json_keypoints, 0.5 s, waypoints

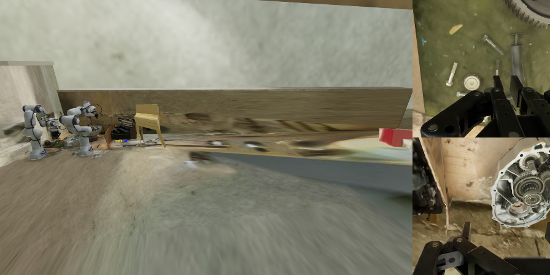R 352 -363 418, 51 -1 -86, 1 100 -1, 88. L 477 296 90, -2 2 -100, -2 100 2, 16. Camera -2819 -1555 1229, 92 -17 -36, -19 -98 0
{"right": {"points": [291.3, -362.2, 521.3, 352.1, -417.5, 418.4, 352.8, -309.1, 417.7]}, "left": {"points": [479.8, 294.4, 209.8, 476.6, 314.6, 90.2, 477.5, 278.3, 89.5]}}

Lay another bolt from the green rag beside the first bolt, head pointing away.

{"right": {"points": [291.3, -362.2, 521.4, 352.1, -417.5, 418.4, 352.9, -309.1, 417.7]}, "left": {"points": [493.0, 293.5, 201.1, 492.4, 311.9, 81.1, 492.7, 275.1, 81.1]}}
